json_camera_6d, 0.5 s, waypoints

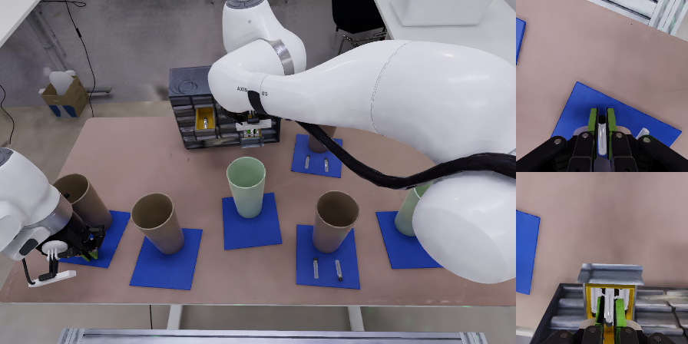R -18 -119 818, 1 52 86, -99 9 -4, 12. L -399 195 727, 4 62 78, -94 28 -18, 8. Camera 717, -2 -60 -80
{"right": {"position": [-0.018, -0.119, 0.818], "rotation": [0.100, 0.852, -0.514, -0.995, 0.093, -0.041], "gripper": 0.012}, "left": {"position": [-0.399, 0.195, 0.727], "rotation": [0.327, 0.731, -0.598, -0.944, 0.277, -0.178], "gripper": 0.008}}

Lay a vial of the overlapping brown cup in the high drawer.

{"right": {"position": [-0.007, -0.111, 0.744], "rotation": [0.093, 0.853, -0.513, -0.995, 0.089, -0.033], "gripper": 0.023}, "left": {"position": [-0.343, 0.119, 0.668], "rotation": [0.294, 0.740, -0.605, -0.955, 0.252, -0.156], "gripper": 0.000}}
